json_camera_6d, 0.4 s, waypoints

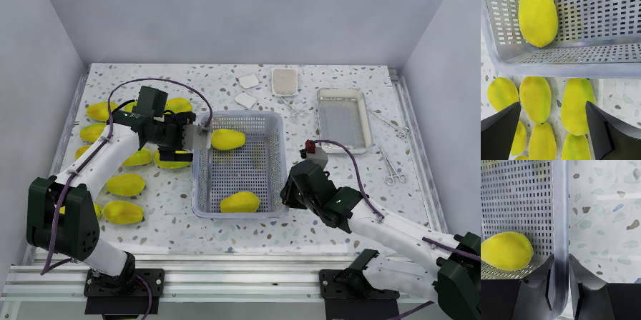R 125 88 942, -26 -23 94, 94 15 30, 14. L -157 -52 962, 53 10 84, -6 100 -8, 72. Camera 962, 0 -49 -87
{"right": {"position": [0.125, 0.088, 0.942], "rotation": [0.211, -0.962, -0.175, 0.942, 0.152, 0.298], "gripper": 0.014}, "left": {"position": [-0.157, -0.052, 0.962], "rotation": [0.848, 0.006, -0.530, -0.056, 0.995, -0.079], "gripper": 0.072}}

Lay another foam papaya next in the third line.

{"right": {"position": [0.126, 0.088, 0.942], "rotation": [0.210, -0.962, -0.172, 0.942, 0.152, 0.300], "gripper": 0.000}, "left": {"position": [-0.093, -0.074, 0.954], "rotation": [0.868, -0.035, -0.495, 0.002, 0.998, -0.069], "gripper": 0.072}}
